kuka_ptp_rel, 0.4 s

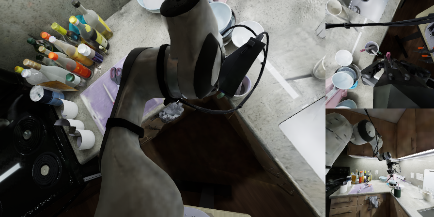R joints -29 22 17 -88 -20 103 -66, 608 -223 256, -16 -21 -97, -86 51 3, 12. Camera 450 -201 852, 14 26 -96, 3 -97 -26

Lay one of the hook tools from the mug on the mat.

PTP_REL {A1 0.70, A2 -2.91, A3 1.84, A4 -5.09, A5 3.83, A6 3.10, A7 1.87}
GRIP(0.0)
